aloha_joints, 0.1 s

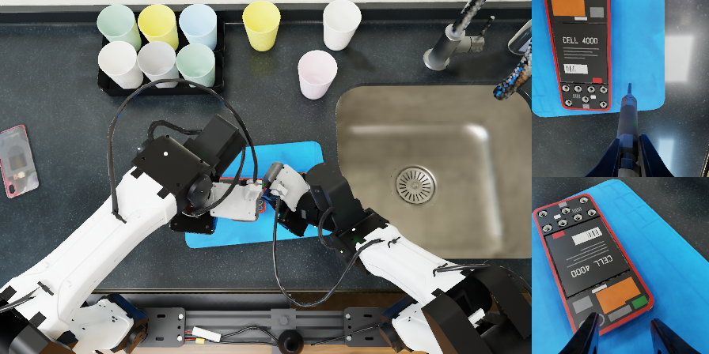R joints 33 82 24 16 -22 -19, 244 -15 55, 36 68 -63, 88 -47 0, 33. L joints -37 85 70 -75 -1 59, 199 103 143, -1 1 -100, -99 10 1, 13. Camera 55 -14 887, 26 1 -96, 0 -100 -1
[-0.642, 1.481, 1.214, -1.311, -0.014, 1.027, 0.14, 0.577, 1.425, 0.411, 0.278, -0.383, -0.338, 0.35]

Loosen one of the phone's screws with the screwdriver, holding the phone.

[-0.644, 1.484, 1.217, -1.313, -0.009, 1.362, 0.00, 0.577, 1.425, 0.411, 0.278, -0.383, -0.338, 0.35]
